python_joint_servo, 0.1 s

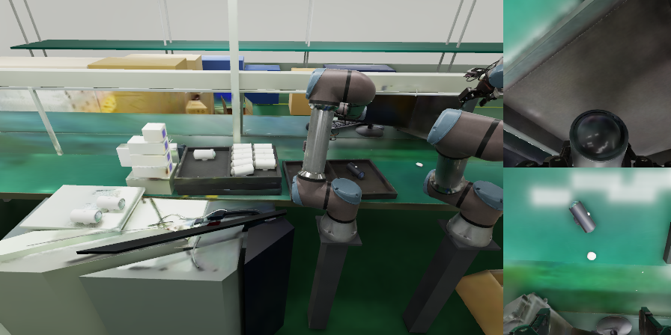R joints 45 -127 110 -95 -71 -42, 373 -331 381, 50 -3 -87, -1 100 -5, 88. L joints 74 -70 102 -84 -80 -166, 432 337 42, -53 34 -77, -53 -85 0, 49. Camera -861 599 796, 85 4 -53, 5 -100 0
right.servo_j([0.785, -2.220, 1.918, -1.666, -1.239, -0.730])
right.gripper.move(0.088)
left.servo_j([1.299, -1.222, 1.774, -1.472, -1.392, -2.901])
left.gripper.move(0.049)

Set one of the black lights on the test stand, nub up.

left.servo_j([1.237, -1.543, 1.981, -1.414, -1.237, -2.678])
left.gripper.move(0.009)
